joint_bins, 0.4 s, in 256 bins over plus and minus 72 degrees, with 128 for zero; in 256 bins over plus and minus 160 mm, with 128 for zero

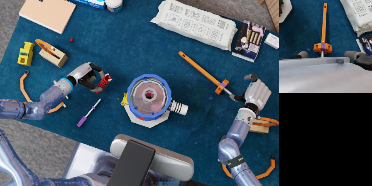R joints 43 -77 38 -89 -6 54 -42, 554 -298 164, 26 56 -79, 94 -33 8, 73, tips -23 61 137, -29 151 136, -29 84 76, -47 87 73, -63 88 64. L joints -46 -61 -7 -109 29 36 -15, 392 199 124, -4 -95 -32, 91 10 -40, 29, tips 32 83 134, 37 131 131, 36 85 76, 53 87 71, 71 91 66. Camera 214 -22 1363, 16 6 -99, 35 -94 0

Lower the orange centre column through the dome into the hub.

132 104 123 156 121 123 135 208 128 128 128 128 128 128 128 128 128 128 128 128 128 128 128 128 128 128 128 128 128 128 1 128 128 128 128 128 128 128 128 128 128 128 128 128 128 128
